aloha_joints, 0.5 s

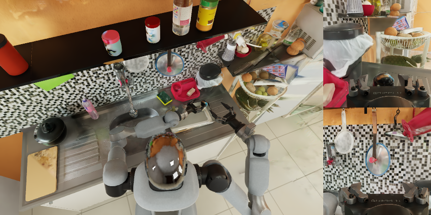R joints -100 49 90 132 60 -37 -40, 388 -314 339, 85 52 -7, 52 -85 1, 87. L joints 13 -78 47 -84 -59 14 -15, 566 -300 119, 56 -80 -23, -82 -57 0, 66. Camera -177 11 1243, 54 -1 -84, -5 -100 -2
[0.228, -1.355, 0.824, -1.472, -1.034, 0.251, -0.270, 0.65, -1.753, 0.858, 1.574, 2.304, 1.055, -0.651, -0.693, 0.86]

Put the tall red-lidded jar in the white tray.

[0.251, -1.261, 0.801, -1.638, -1.051, 0.276, -0.334, 0.65, -1.761, 0.657, 1.576, 2.346, 1.305, -0.635, -0.443, 0.86]
